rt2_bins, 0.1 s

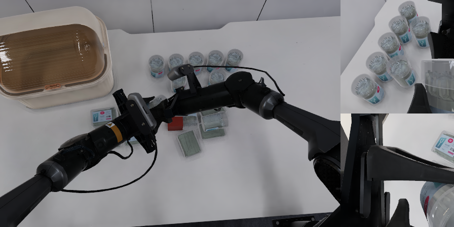R 332 44 201, 4 88 -47, 53 -42 -74, 71. L 334 45 203, 55 -68 -49, -83 -43 -35, 49. Camera 85 28 845, 34 -3 -94, -9 -100 0

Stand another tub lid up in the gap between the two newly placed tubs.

0 128 128 128 128 128 128 72 128 128 128 128 128 128 143
